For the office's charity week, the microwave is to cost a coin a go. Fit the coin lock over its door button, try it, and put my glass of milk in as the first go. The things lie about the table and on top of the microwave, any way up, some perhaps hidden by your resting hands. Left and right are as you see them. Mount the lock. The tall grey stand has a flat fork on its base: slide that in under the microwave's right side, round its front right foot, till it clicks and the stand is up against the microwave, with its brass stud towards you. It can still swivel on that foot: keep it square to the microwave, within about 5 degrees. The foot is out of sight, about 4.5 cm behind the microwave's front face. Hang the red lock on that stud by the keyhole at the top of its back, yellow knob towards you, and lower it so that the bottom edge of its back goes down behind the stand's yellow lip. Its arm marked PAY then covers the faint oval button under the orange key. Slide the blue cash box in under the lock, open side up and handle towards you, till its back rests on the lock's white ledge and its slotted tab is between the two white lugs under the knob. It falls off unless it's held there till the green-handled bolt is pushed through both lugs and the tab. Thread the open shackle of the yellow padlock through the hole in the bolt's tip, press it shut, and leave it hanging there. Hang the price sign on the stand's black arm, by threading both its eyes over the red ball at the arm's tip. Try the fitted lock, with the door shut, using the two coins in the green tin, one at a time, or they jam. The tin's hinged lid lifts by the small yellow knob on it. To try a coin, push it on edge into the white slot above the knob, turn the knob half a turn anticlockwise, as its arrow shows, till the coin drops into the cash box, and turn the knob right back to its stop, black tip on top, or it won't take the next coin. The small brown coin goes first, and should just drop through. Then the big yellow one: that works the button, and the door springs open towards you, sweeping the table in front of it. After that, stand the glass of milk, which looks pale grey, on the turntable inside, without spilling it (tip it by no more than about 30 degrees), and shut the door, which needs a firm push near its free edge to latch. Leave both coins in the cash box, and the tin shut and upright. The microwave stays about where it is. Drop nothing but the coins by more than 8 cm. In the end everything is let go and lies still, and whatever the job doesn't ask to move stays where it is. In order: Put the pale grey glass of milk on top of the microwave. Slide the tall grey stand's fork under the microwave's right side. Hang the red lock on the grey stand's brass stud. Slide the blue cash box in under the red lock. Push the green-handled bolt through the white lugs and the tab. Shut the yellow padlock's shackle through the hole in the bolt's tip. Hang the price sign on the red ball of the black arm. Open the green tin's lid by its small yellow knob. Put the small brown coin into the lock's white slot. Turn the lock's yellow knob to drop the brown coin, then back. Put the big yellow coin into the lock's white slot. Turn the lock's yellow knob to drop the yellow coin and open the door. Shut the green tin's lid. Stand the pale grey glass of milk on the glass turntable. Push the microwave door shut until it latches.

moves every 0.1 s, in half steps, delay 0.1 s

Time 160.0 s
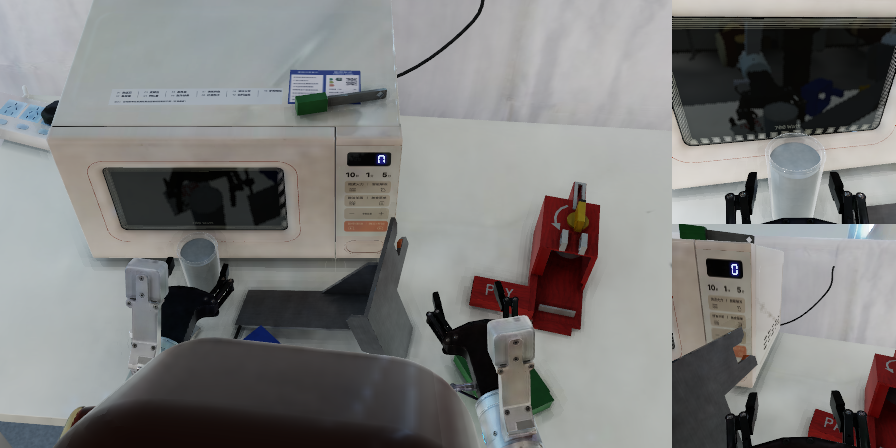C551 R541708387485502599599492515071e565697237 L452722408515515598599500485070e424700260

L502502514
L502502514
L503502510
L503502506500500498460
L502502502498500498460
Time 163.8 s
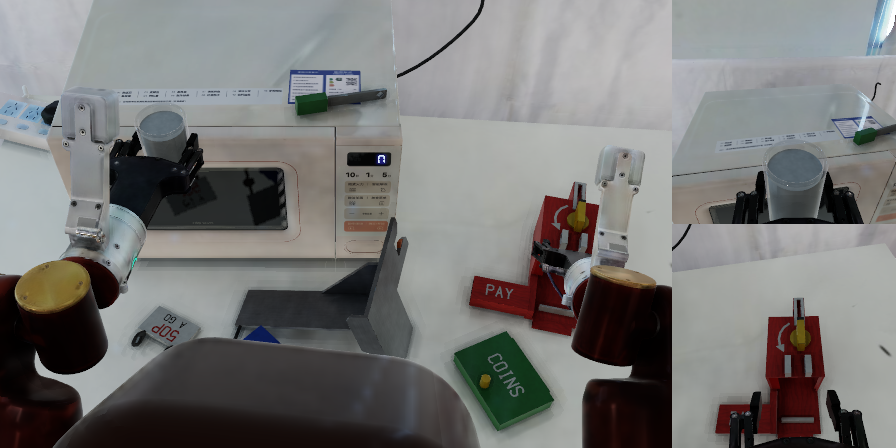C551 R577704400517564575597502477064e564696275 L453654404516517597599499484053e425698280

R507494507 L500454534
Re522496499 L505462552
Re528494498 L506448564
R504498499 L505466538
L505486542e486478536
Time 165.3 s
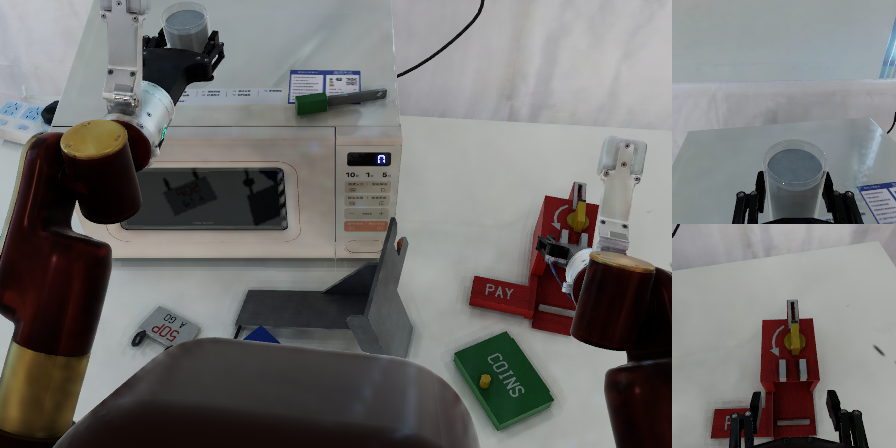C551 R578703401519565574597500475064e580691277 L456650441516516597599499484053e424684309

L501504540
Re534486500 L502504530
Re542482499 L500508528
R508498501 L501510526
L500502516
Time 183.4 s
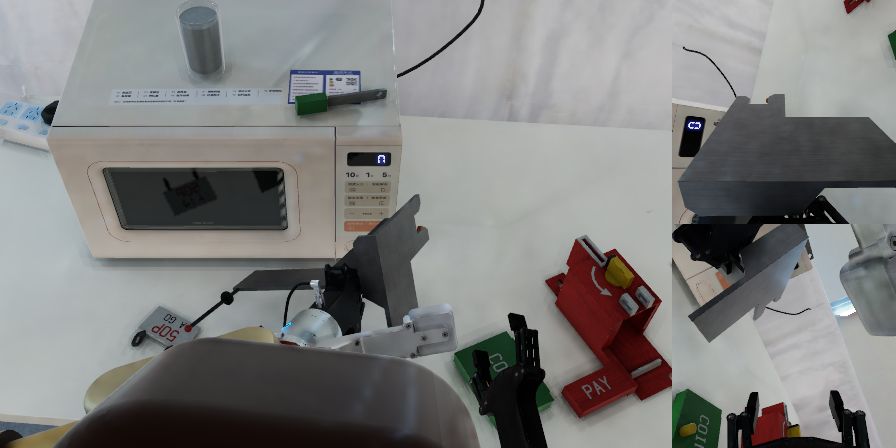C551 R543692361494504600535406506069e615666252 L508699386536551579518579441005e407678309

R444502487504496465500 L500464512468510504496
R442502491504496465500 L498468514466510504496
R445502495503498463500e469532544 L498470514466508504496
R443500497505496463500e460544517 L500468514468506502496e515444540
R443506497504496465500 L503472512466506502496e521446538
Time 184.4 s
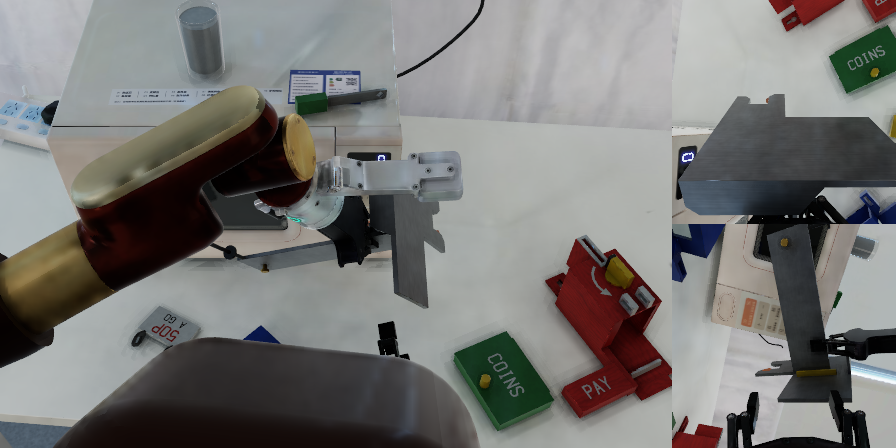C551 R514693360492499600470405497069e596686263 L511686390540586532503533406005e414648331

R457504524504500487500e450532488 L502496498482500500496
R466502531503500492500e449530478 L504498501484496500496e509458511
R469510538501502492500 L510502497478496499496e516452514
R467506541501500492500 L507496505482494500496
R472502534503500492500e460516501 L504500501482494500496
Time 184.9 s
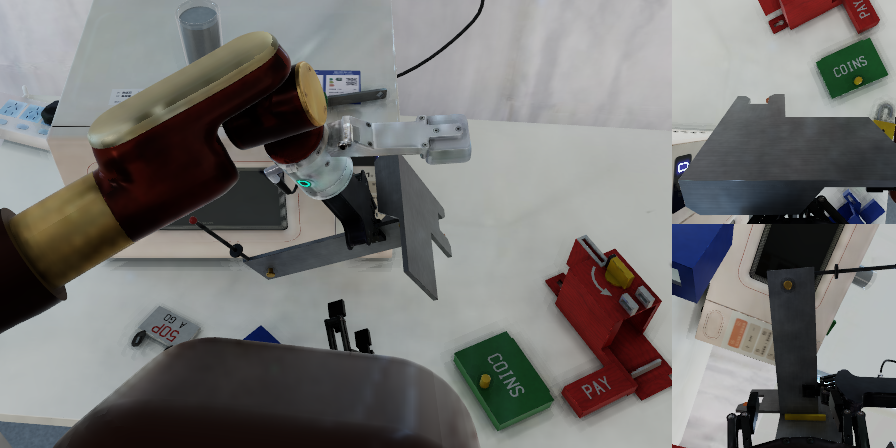C551 R502694369491497600460409493069e582693264 L513684391540590519504518402005e419638334

R485498522e468514488 L505504491486498500496
R496506519 L503502494490498499496e505470505
R499504520 L505502493488498500496e504466503
R499500522 L498500500492496501496
R498498518e485506494 L500500498492496499496
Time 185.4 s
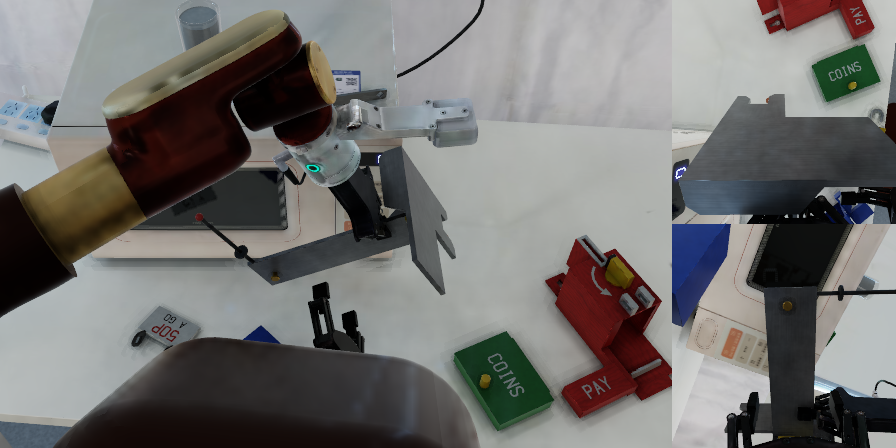C551 R499694375491496599457410492069e576695265 L514684391539591513507511401005e423633336

R500498518e485506490 L503502492490498499496
R502504514 L505502491490498499496e506474503
R500504514 L505502491490498499496e504470501
R500502514 L498500498494498501496
R501498510 L498500498494498499496
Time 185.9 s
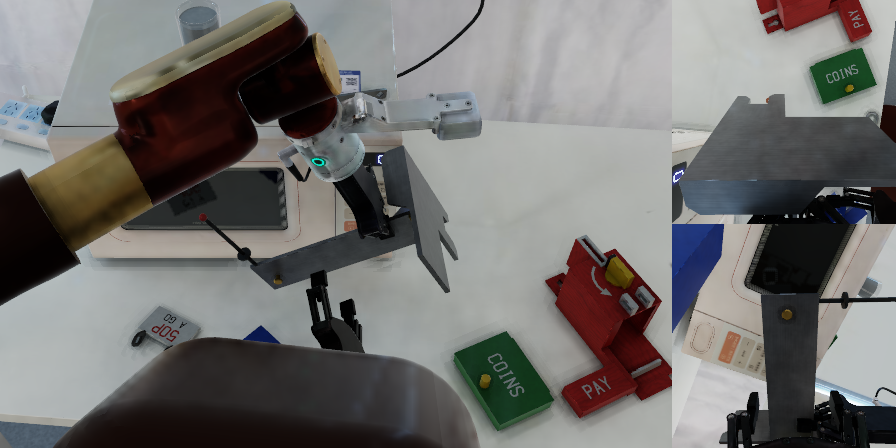C551 R499694379491496599457410492069e574696265 L515684391538592510508507401005e424629336

R501500504 L501500494
L501500492
L501502490
L501502490
L501502490
L501502490
L501502490
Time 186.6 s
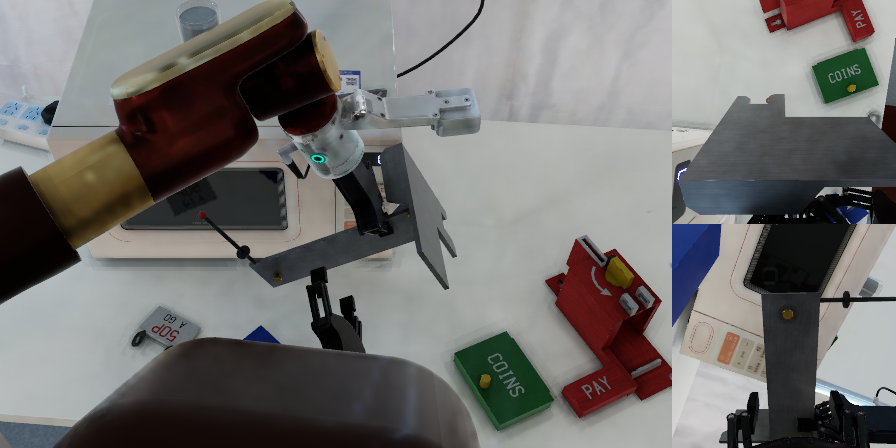C551 R499694379491495599457410492069e574696266 L515684392538592510509507401005e425628336

L499502494
hold
hold
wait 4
R500500514
R500500528
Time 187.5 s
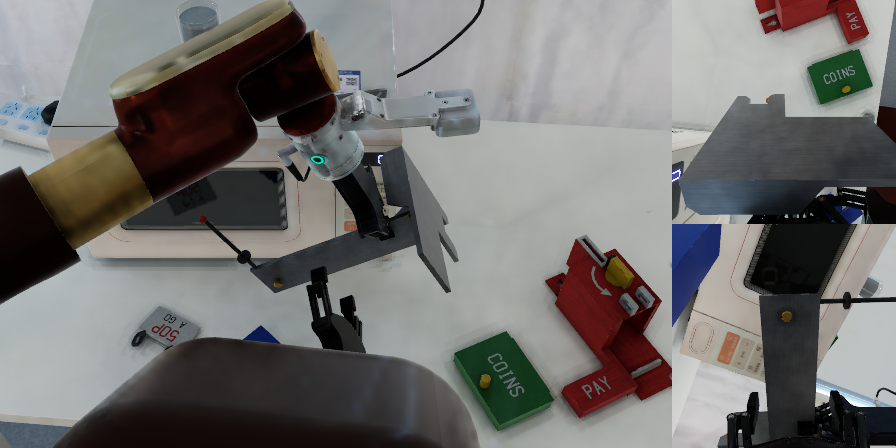C551 R499694380491496599457410492069e573696266 L515684391539592507509504400005e425629336

R501496536
R500496534
R501496522
R500496518
R498498516
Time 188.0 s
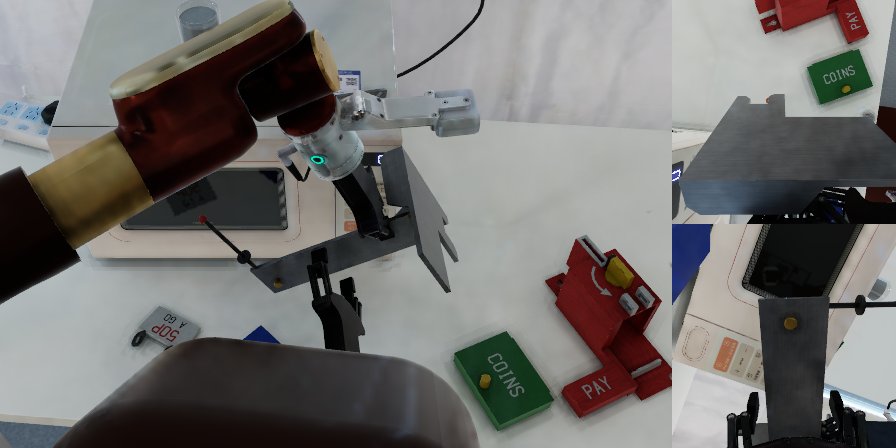C551 R499694387491496599457410492069e572696270 L515684391539592507509504400005e425629336

R498496516
R499496510
R499498510
R498498512
R498498514
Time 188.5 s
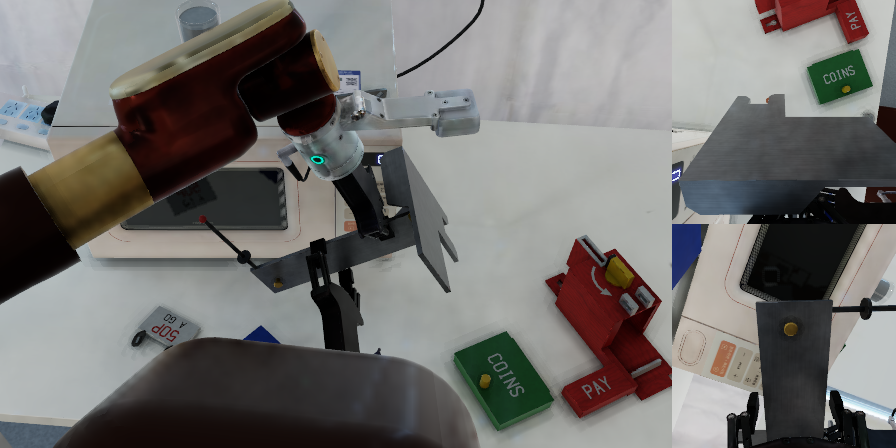C551 R498694390491496599457410492069e570696272 L515684391539592507509504400005e425629336

R500496512
R501498508500502498460
R500498502500500500460
R498500500500500500460
R500500500500500500460
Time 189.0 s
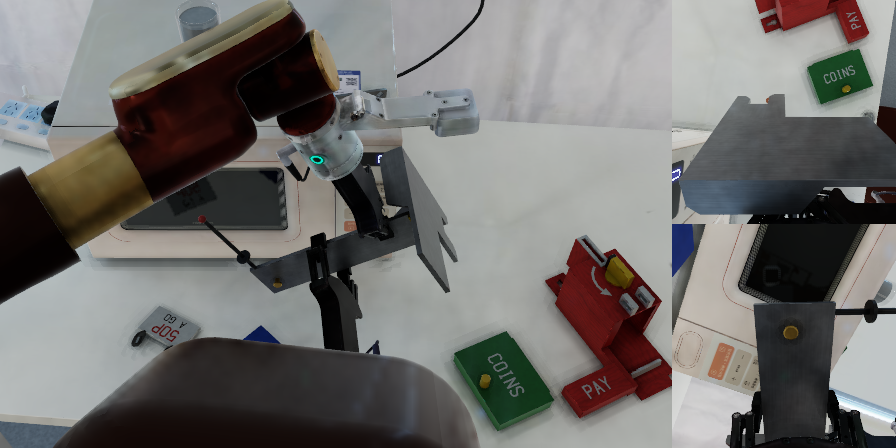C551 R498693392491496600457410492061e570695274 L515684391539592507509504401005e425629336

R500500500500500500460
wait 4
L500498500500500500516
L500500500500500500516
R500496500 L500500500500500500513
R498490500
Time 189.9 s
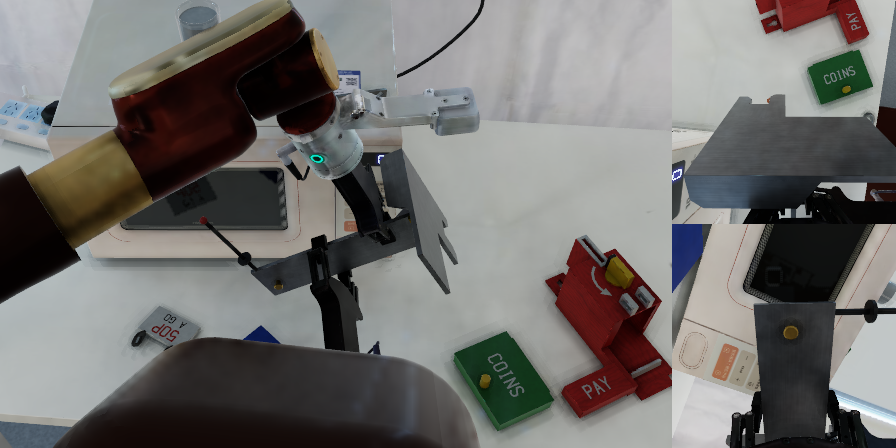C551 R498695392491497600457410494061e570695274 L515684391539592507509504401018e424628336

R498490500
R500492500
R500492500
R498492500 L488476498
R498494500 L477448495
R498494500 L461438493504494499500
R498494500 L452446488504490498500e439466484
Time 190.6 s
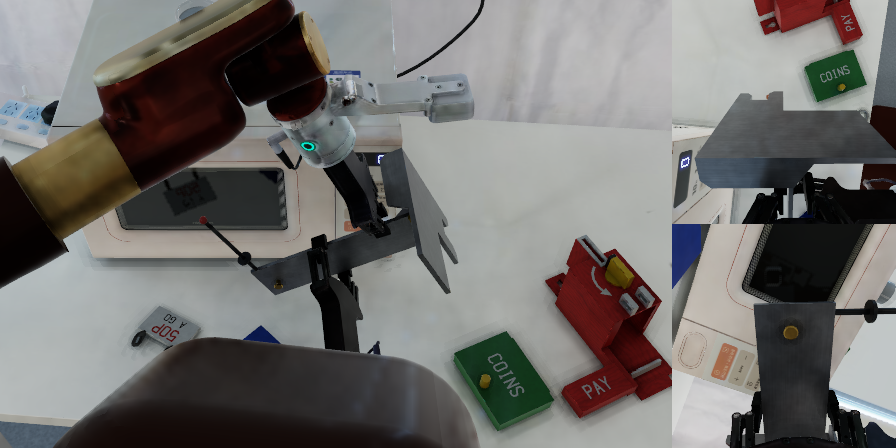C551 R498694392491497600456410493061e570695274 L512678390539592507510504401019e422625335

R498494500 L448450484503490494500e431468479
R500494500 L463470493504494499500
R500494500 L460480487506490497500
R500496500 L449480478505484493500
R500496500 L435472478505482489500
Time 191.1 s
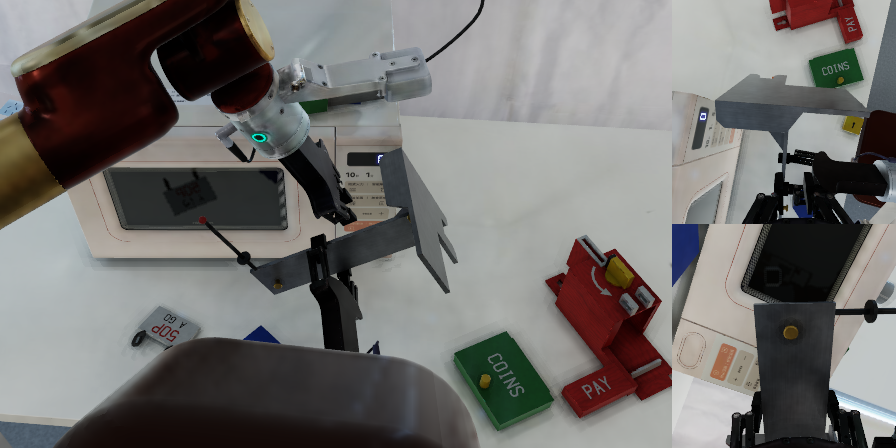C551 R498694392491497600457410493061e570695274 L501668386542590514519507402019e408621331

R500496500 L461482481503490494500e446482469
R500496500 L453484492505486495500
R500496500 L440482491507480491500
L429480495509476491500e428486445
R508492503501500508490 L433484496509476491500e434498444
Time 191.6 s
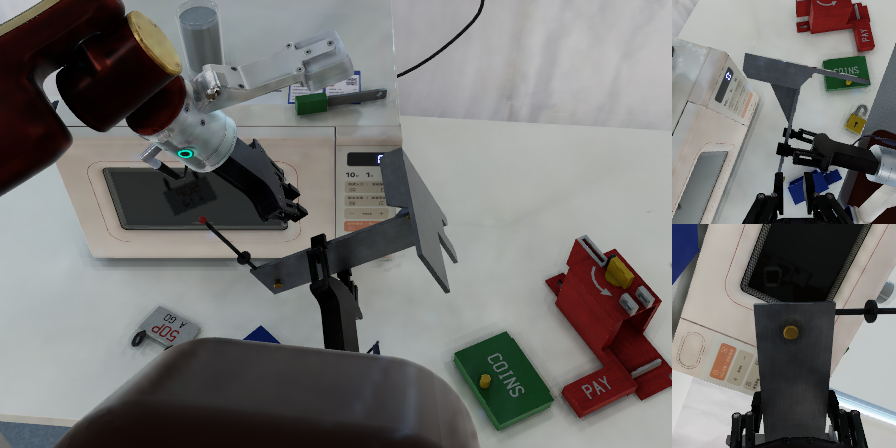C551 R498694392491496600457410493061e570695273 L488662383547584525535508407019e391620321

R517488508500500516490 L432486503509472489500
R519494508500502514490 L450492502507480491500
R525492509499502520490 L449500498507480491500
R530488512496500531490 L437504500508474487500e449508432
R528488513499502522490 L448506503505480489500e460494443
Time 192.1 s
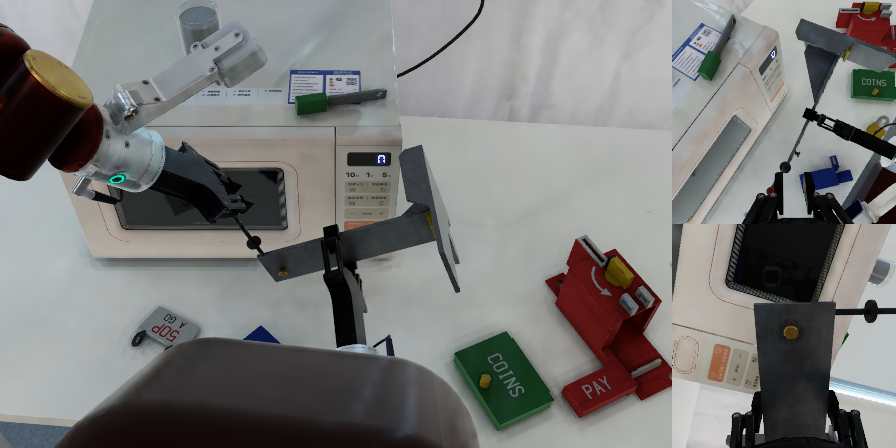C551 R501692394491495600468405493061e570696272 L475659383548578540553510416019e378624309

R528490511499502522490 L448516501505480491500
R528490513496500531490 L440520502507474489500
R528488511497500523490 L445524499503480492500
R526488511499500522490 L453530498505482491500
R528490511500500528490 L444538501507476489500
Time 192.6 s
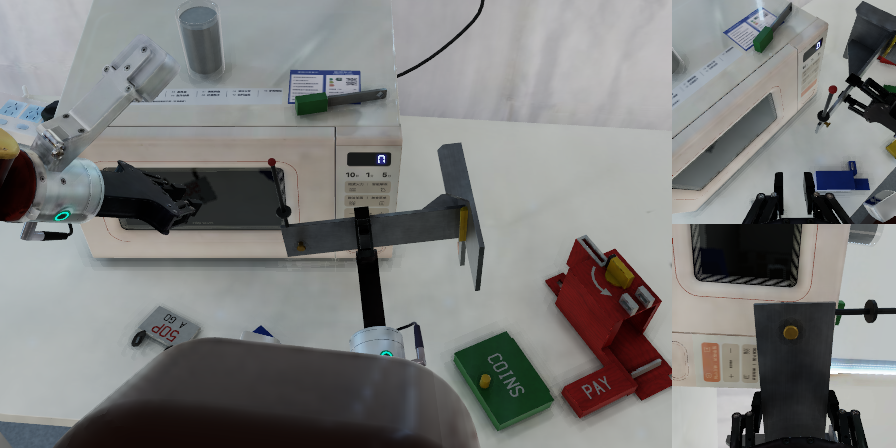C551 R508688397493495600493400495061e570697269 L459662385547569555571508430019e368626292

R528492511499502524490 L445542497503478492500
R526492511497502523490 L451544496503480492500
R524492511497500527490 L447550499505478489500
R526490511499500526490 L445556497503478490500
R532494514498500531490 L447552499503480492500
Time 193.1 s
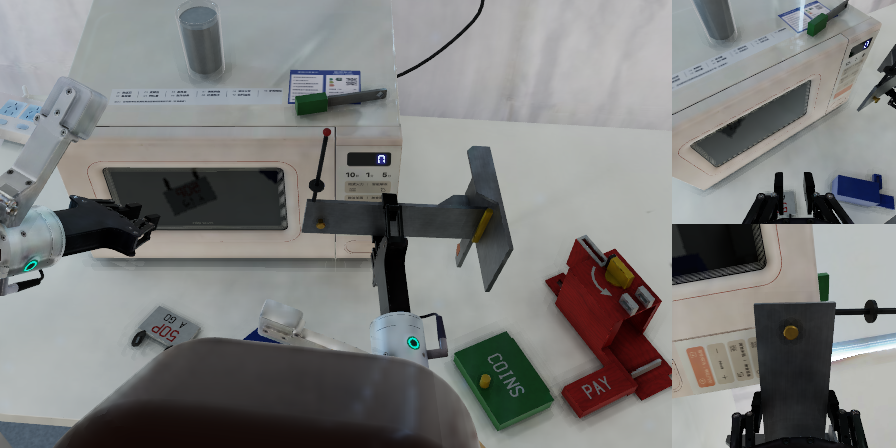C551 R515685400495495600516401496061e568698266 L446671386541561568585502447019e363628277

R536494516497500537490 L448550501505480493500
R540492517499502538490 L467536498502488498500
R540494517499502538490 L489520493
R540500517497500539490 L498504498
R540502517497500541490 L498504500
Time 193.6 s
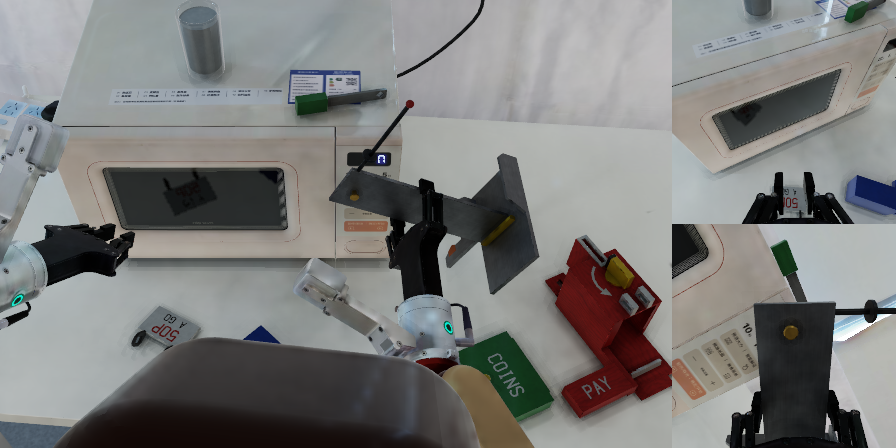C551 R523683404497495600544410497061e564699263 L439678386537557573590499456019e362628270

R538502517499500540490e498500500 L496504501
R539506519499500538490e502500504 L496504501
R539506519499500536490 L496504501
R541504519499502538490 L496504501
R538510517497500539490 L496504501
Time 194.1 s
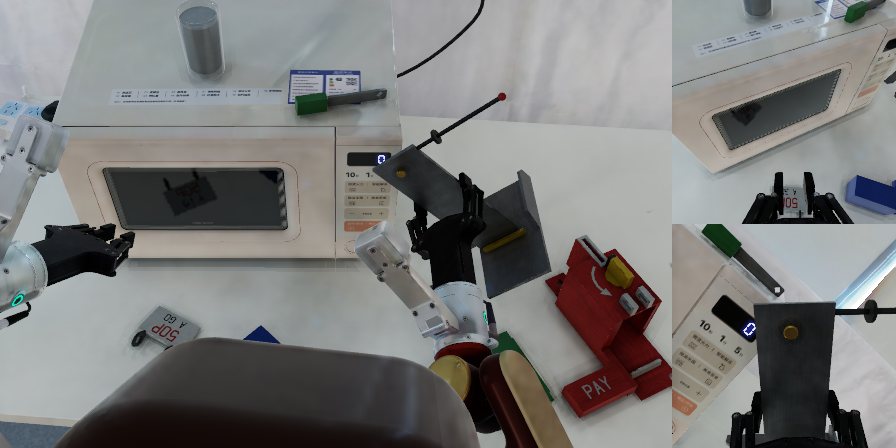C551 R533684409499497600575434499061e562699263 L439678386537557573590499456019e362628270

R538516517497500539490e505498505 L498504500
R538516517499500538490e511498509 L498502498
R537512520501500536490
R539512521499500538490
R537516520499500540490
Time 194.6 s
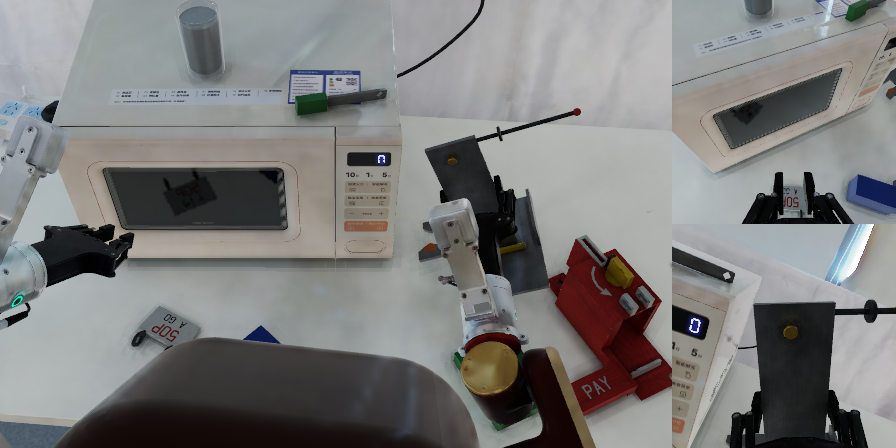C551 R543689414500499600593464499061e561699264 L438678386536557573590500456019e362628270

R537516520499500540490e512496513
R535516520499500538490e520496516
R525520521502500528490
R513522521503498520490
R502524516500498514490
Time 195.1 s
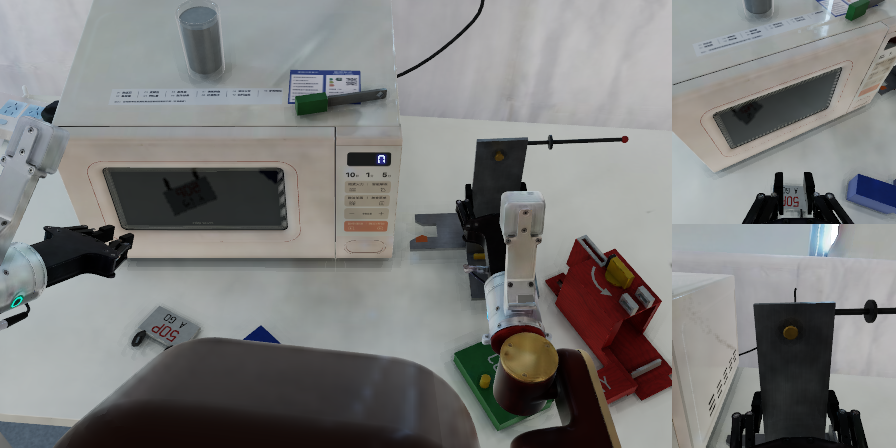C551 R552695418501501600600495499061e561699267 L438678385536558573590500456019e362628270

R498516512501498508490e518496514
R491510511e524494513
R489510509
R489508507
R491506507
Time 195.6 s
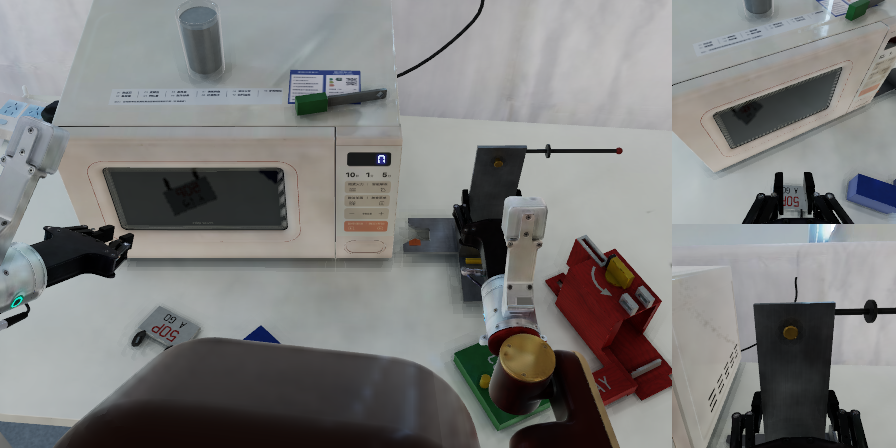C551 R551700421501502600600499499061e563698269 L438678385536558573590500456019e362628270

R491506507e513496510
R491506507e517494510
R491502505
R494496503
R496492501
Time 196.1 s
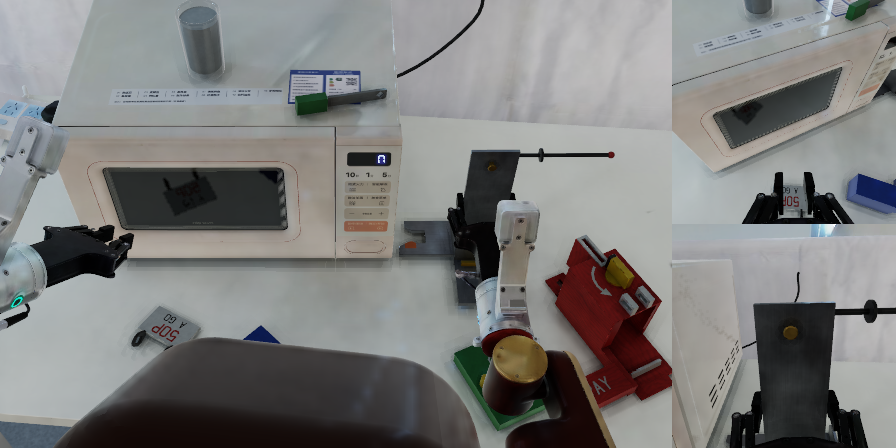C551 R550703422501502600600499499061e564697271 L438678385536558573590500456019e362628270

R498492500
R498492500
R496492501
R496492501
R496494501
R496494501
R496494501
R498496500
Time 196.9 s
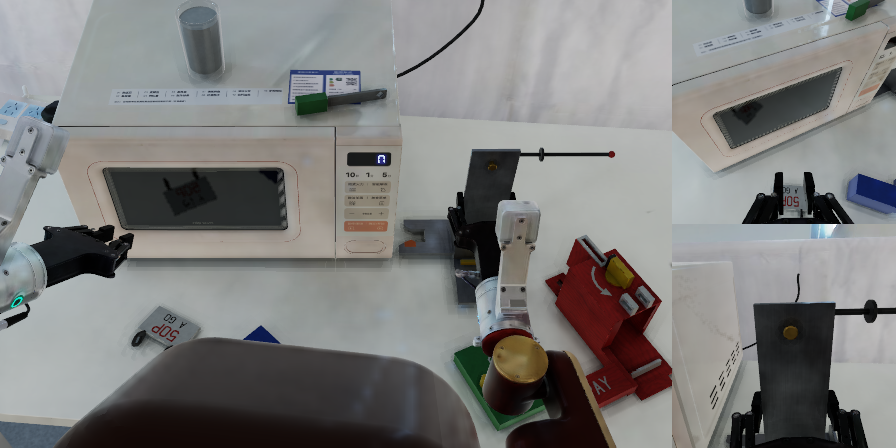C551 R550703422501502600600499499061e564697271 L438678385536558573590500456019e362628270

hold
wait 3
R490504501
R482510500
R466512500
R458510499
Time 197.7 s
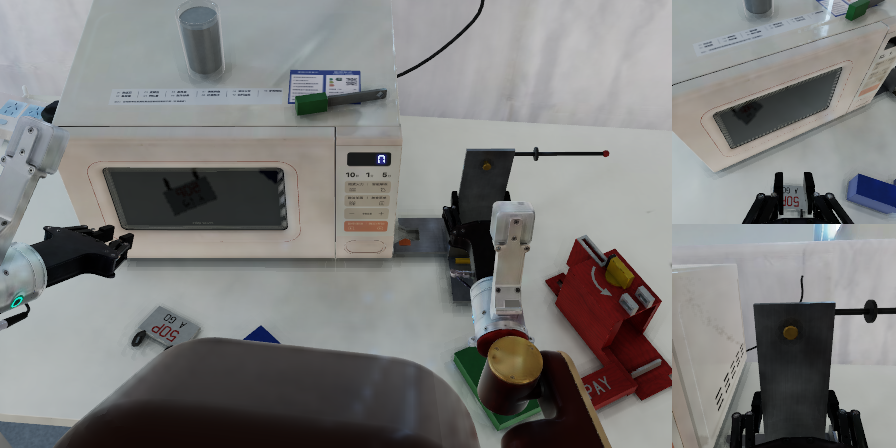C551 R548703422500501600600500500061e563697271 L438678385536558573590500456019e362628270

R454504500
R460504499e503496512
R468504500e512496513
R474504501
R482504500
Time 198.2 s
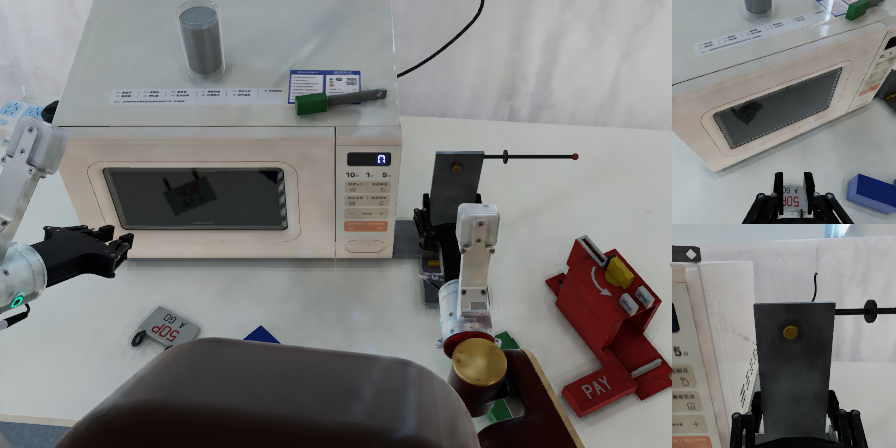C551 R538703422500501600600500500061e562697273 L438678385536558573590500456019e362628270

R484504500
R490504499
R490504499e513496510
R488506500e516494512
R484504502
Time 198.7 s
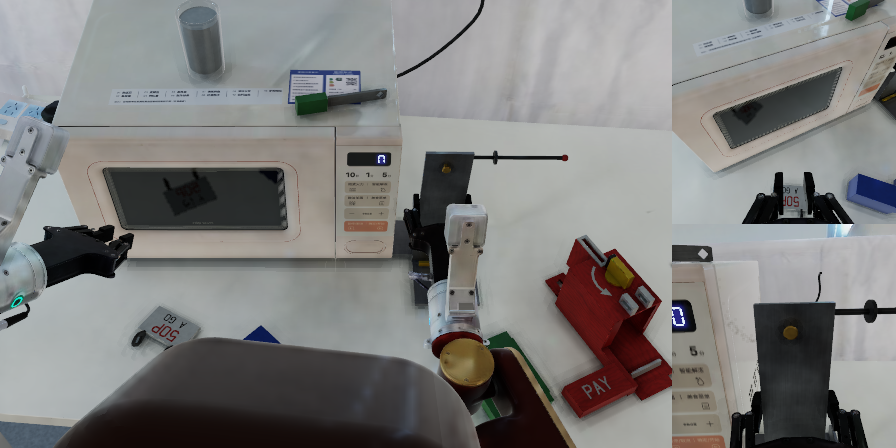C551 R535704422500501600600500500061e562697274 L438678385536558573590500456019e362628270

R490504501
R496504501500502500514
R500504500500502500508
R500504500500500500507
R502516498
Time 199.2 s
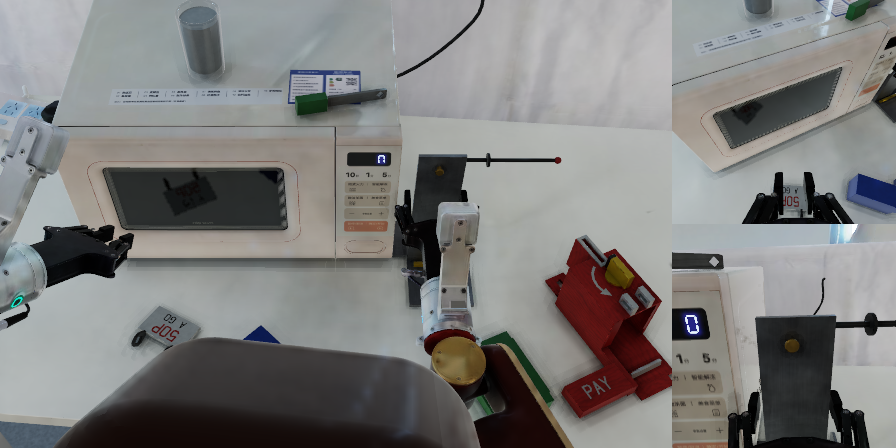C551 R533702423500499600600500500068e562696276 L438678385536558573590500456019e362628270

R501520496
R501520496
R502520498
R502522498
R501522496
R501522496
R501520496
R501522496
R501522496
R501522496
R501522496
R501522496
R501522496
R501522496
R502518498
R502512498
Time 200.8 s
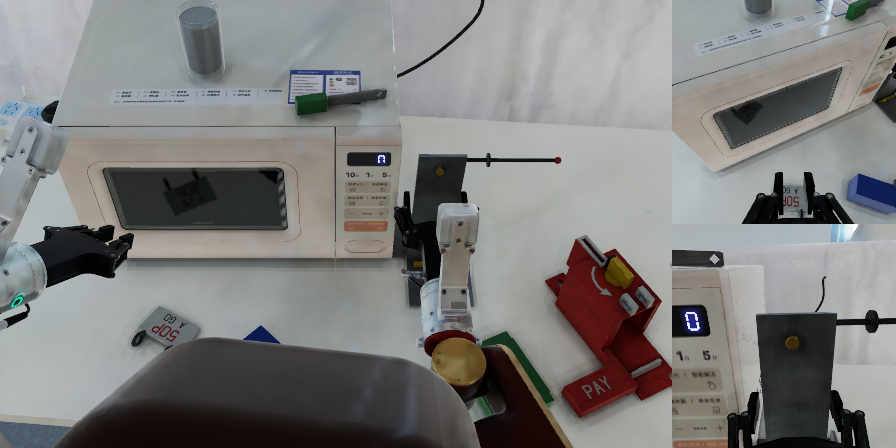C551 R533702422500500600600500500068e562696276 L438678385536558573590500456019e362628270

R502506500
R500506500
R500504500
hold
hold
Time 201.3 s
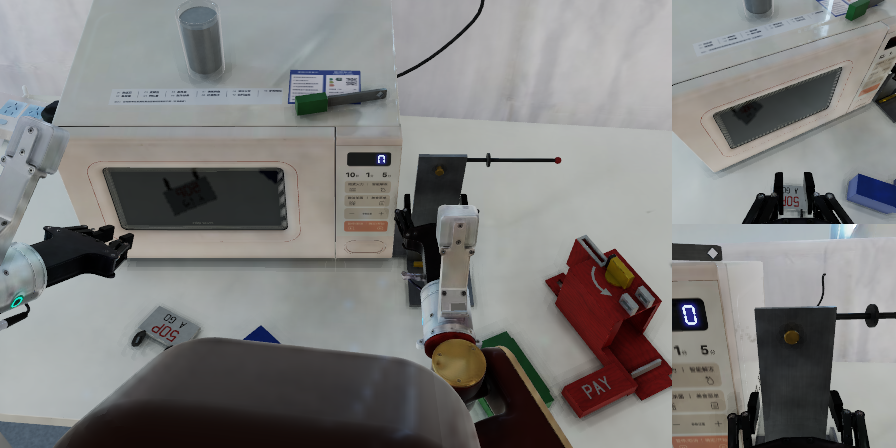C551 R533704422500500600600500500068e562696275 L438678385536558573590500456019e362628270

hold
R499518480
R499532460
R505544463486496500492
R511542476475490497492
R519524490473486497484e548492494
R520520497469486496489e547488506
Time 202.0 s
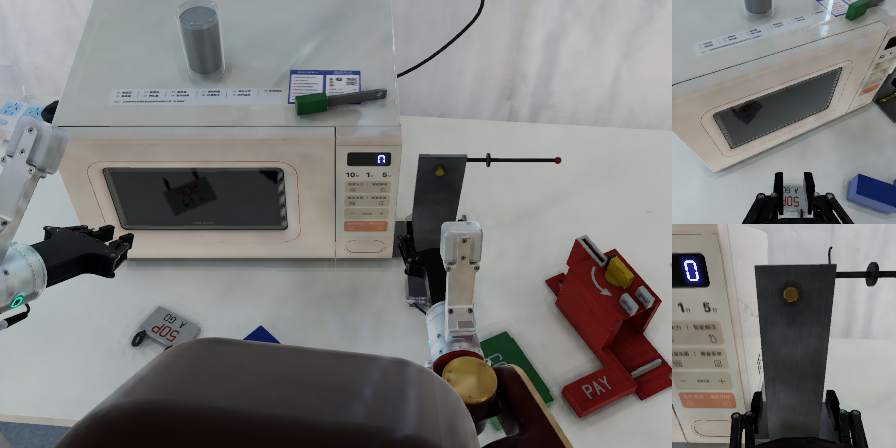C551 R534712416495513599600500505060e566697270 L438678385536558573590500456019e362628270

R521512503471486496485
R519506506473486497490
R519518508473486495493
R515522510477488497500
R508534513488494498500
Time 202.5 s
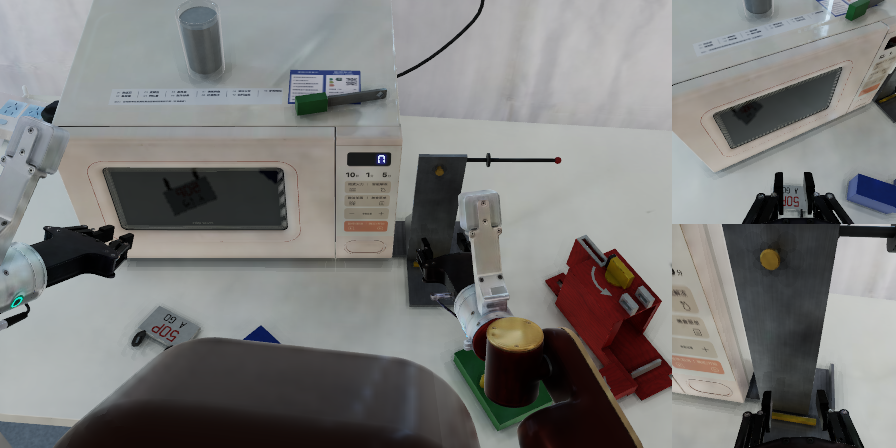C551 R537719416483539590598500518043e575694274 L438678385536558573590500456019e362628270

R500546514
R483534510
R477514509
R477496509
R476496505
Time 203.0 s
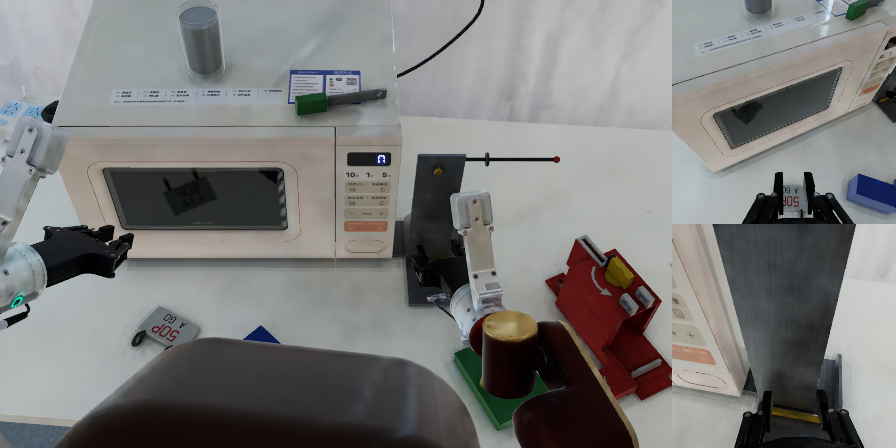C551 R536726418482543589598500520043e574693278 L438678385536558573590500456019e362628270

R472498504
R466498502
R460498499
R460498499
R472498500
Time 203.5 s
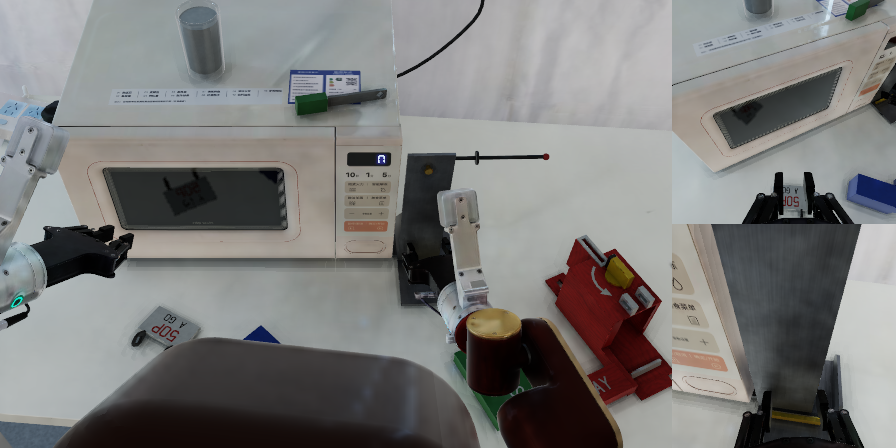C551 R532726419484543589598499519043e571693279 L438678385536558573590500456019e362628270

R488496500
R493496493
R499496490
R502498488
R506500487
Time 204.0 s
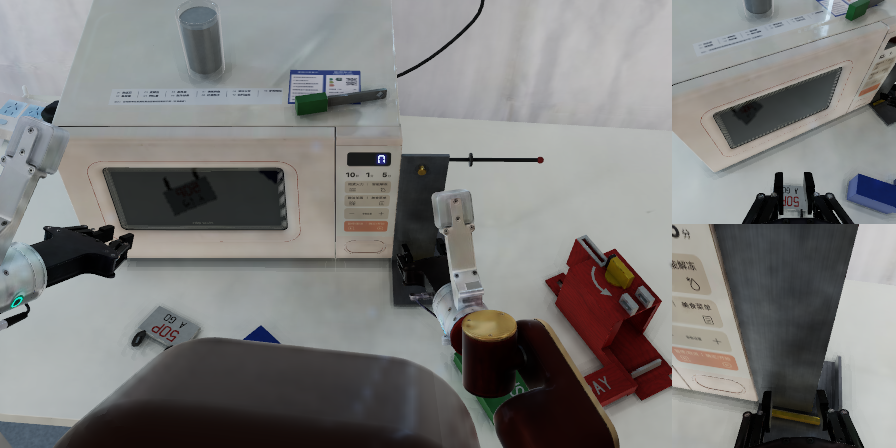C551 R530726418483543589598499520043e571693279 L438678385536558573590500456019e362628270

R511502489
R513502490
R511502491
R505502493
R504502498
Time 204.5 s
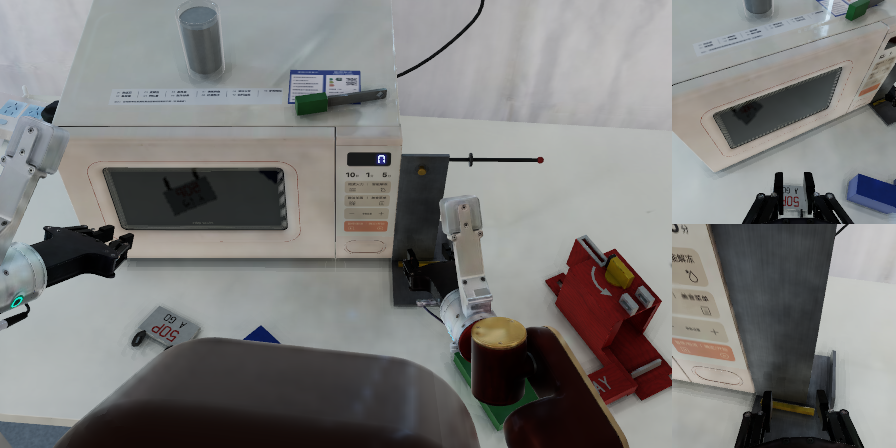C551 R532725416482542589598500520043e573694276 L438678385536558573590500456019e362628270

hold
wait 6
R512486480496498499500
R523472463494498499500
R555446475483494494500
R579436488470490490500
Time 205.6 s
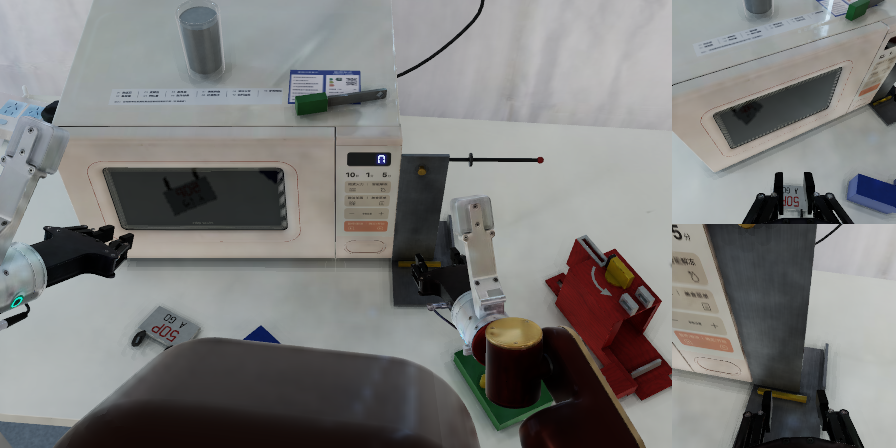C551 R536723410480548585597500522043e577692275 L438678385536558573590500456019e362628270

R600412507472492487500
R598416510474492487500
R590438511476492487500
R584454511476492487500
R566470508481494490500
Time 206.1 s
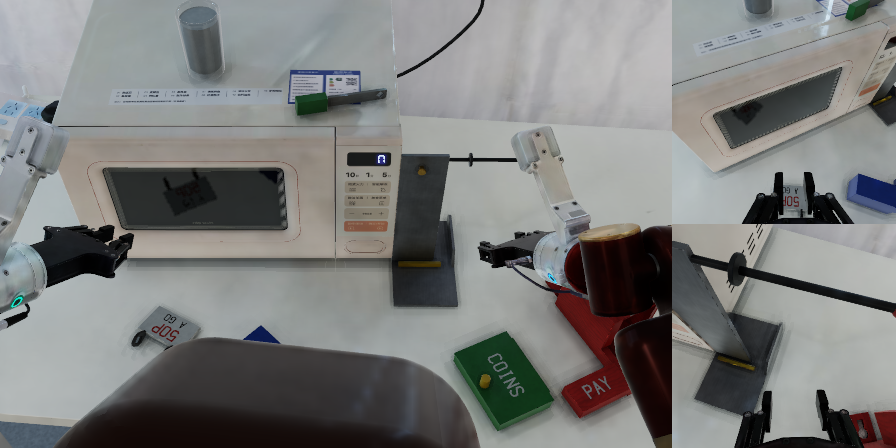C551 R557711408479572566595499531043e592679286 L438678385536558573590500456019e362628270

R569476507481494490500
R573490501474492489500e560396541
R573488507480496488500
R569492507484496488500
R557502503483494490500
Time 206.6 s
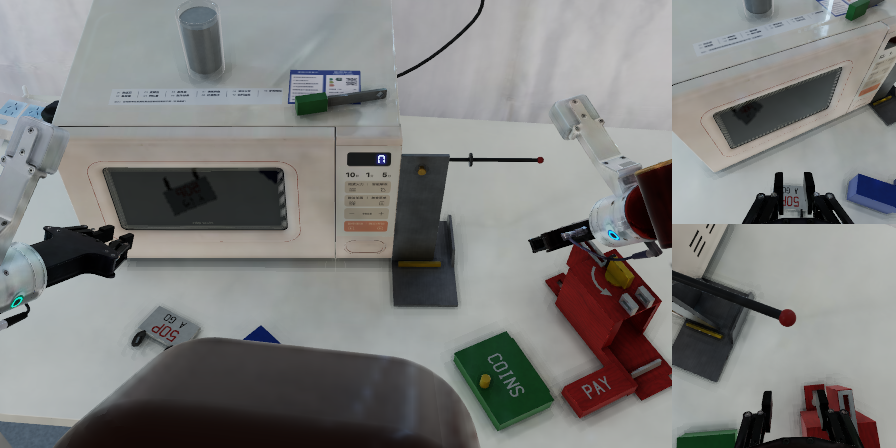C551 R572709408480585548592500538043e604659296 L438678385536558573590500456019e362628270

R557502505485496490500
R545498506489498493500
R529498504493500495500
R523500505495498495500e502462514
R516502502494496497500e502462514
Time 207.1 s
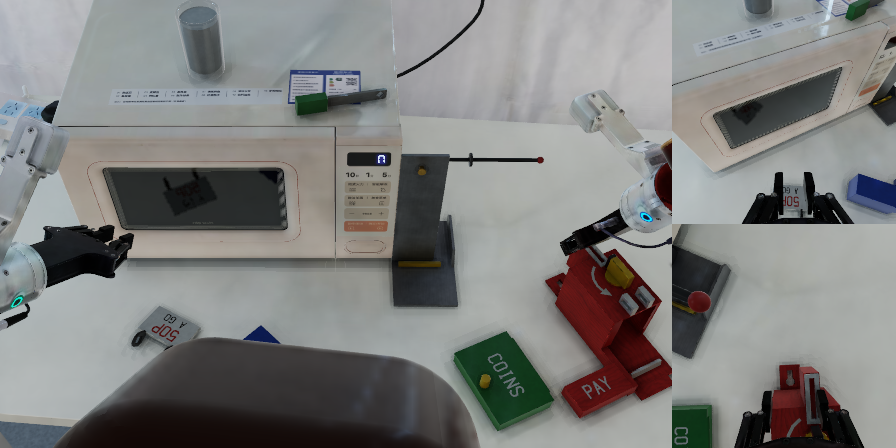C551 R581710407483591537591500541043e605648301 L438678385536558573590500456019e362628270

R529500502493500495500
R523498505496500497500
R515500504496498497500
R516502502
R514502502496498497500
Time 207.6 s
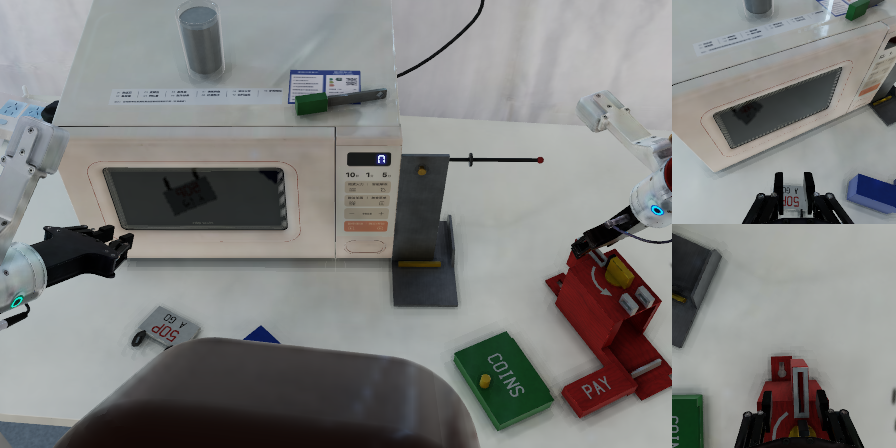C551 R586711407485593532591500542043e604642304 L438678385536558573590500456019e362628270

R510502503e497478510
R505496505e499482506
R507494505
R504496503
hold
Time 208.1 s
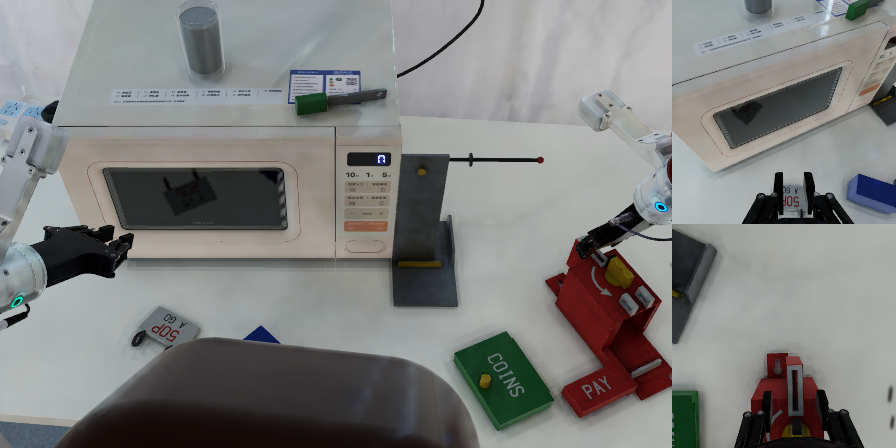C551 R587712407485594530590501543043e603640306 L438678385536558573590500456019e362628270

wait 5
R495522507
R494540513
R493538507
R497532504
R497530506
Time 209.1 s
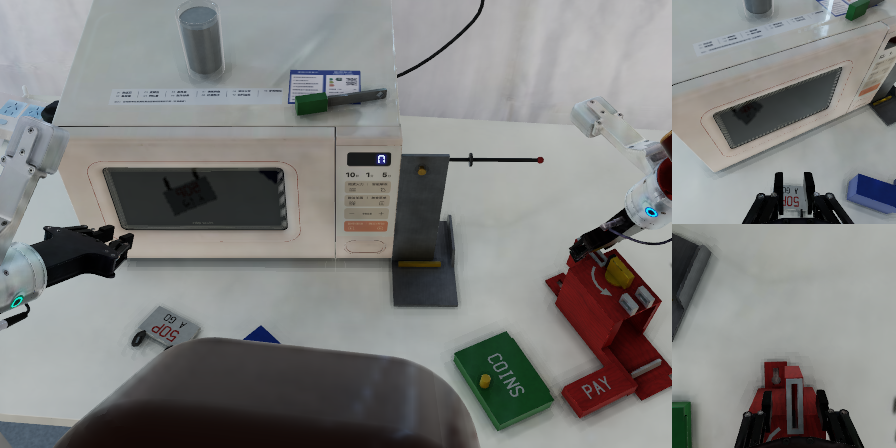C551 R587717410485594531590500543043e601641308 L438678385536558573590500456019e362628270

R495532505
R497526504
R498520502
R498516502
R496518501
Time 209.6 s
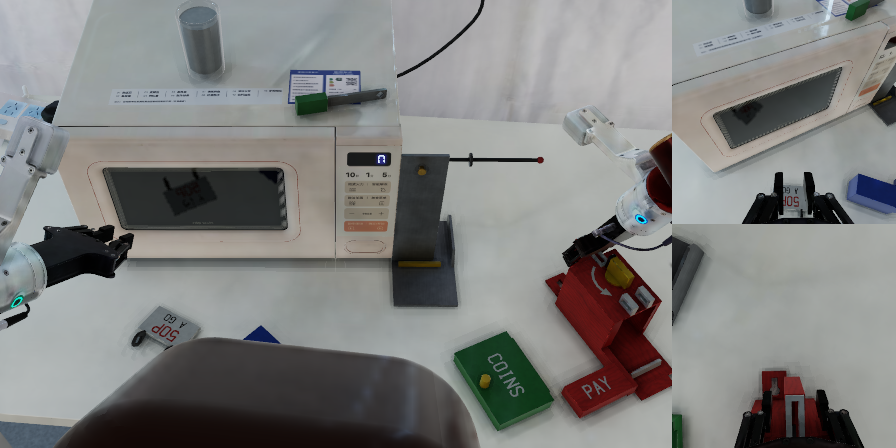C551 R586722411486594531590500543043e598643310 L438678385536558573590500456019e362628270

R496518501
R496518502e495496505
R498514502e497494504
R504506501500500498460
R502500500502500500460
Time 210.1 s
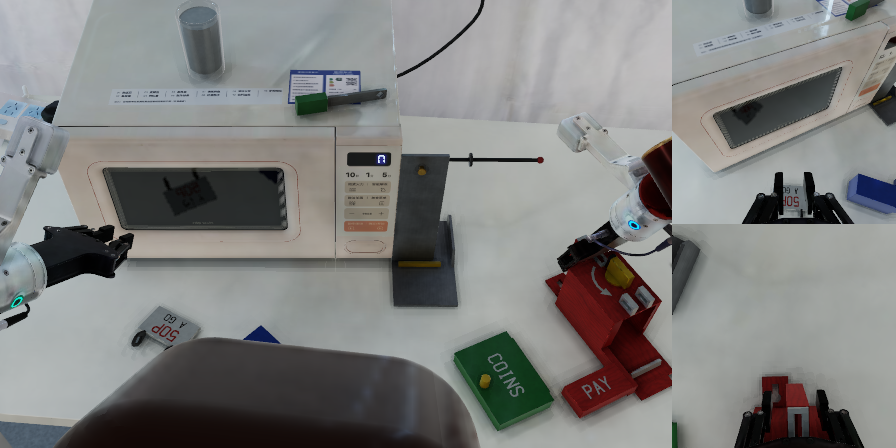C551 R585726412486594530590500543037e596643311 L438678385536558573590500456019e362628270

R500500500500500500470
R500502498500500502484
R498502498500500500483
R498500498500500500483
hold
